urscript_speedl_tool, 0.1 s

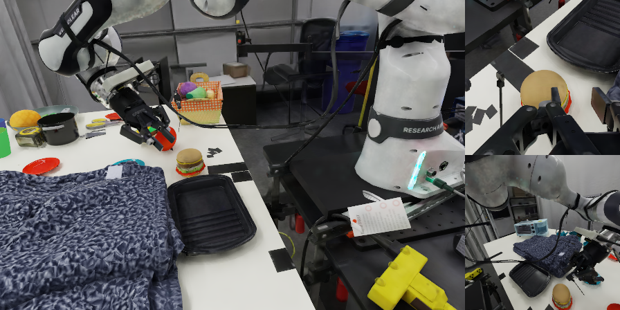R -187 320 697, 69 62 -38, -56 12 -82, 39. Camera 416, -2 46 89, 100 5 0

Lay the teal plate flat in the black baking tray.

speedl(in_tool([-0.057, 0.089, -0.072, 0.25, -0.50, 0.29]), a=5)
rq_move(189)
